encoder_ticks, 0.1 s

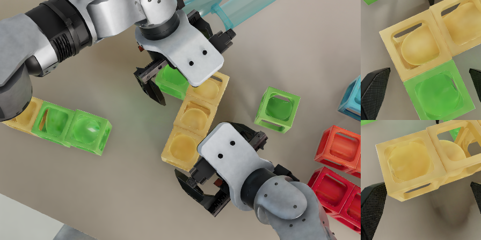R joints -24 -38 33 -30 24 53 28, 224 -7 21, 25 71 -66, 94 -35 -2, 82. L joints -78 37 -74 41 -20 -5 -78, 303 49 31, -22 -41 -88, -90 44 2, 82. Camera 126 -17 678, 19 8 -98, 39 -92 0
1772,1612,2420,1702,2324,2653,2365,82,1156,2465,1203,2512,1823,1992,1162,82

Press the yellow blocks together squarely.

1763,1575,2341,1621,2383,2739,2380,82,1115,2505,1215,2454,1808,2043,1133,82
